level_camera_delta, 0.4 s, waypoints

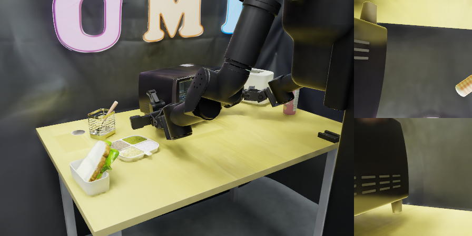R 198 421 1525, -93 2 38, -2 99 -10, 107. L -114 419 1315, -38 -1 92, -11 -99 -6, 107. Camera 533, 0 34 94, 100 0 0

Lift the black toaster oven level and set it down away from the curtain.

R521482444503495507500 L546491481504512503499
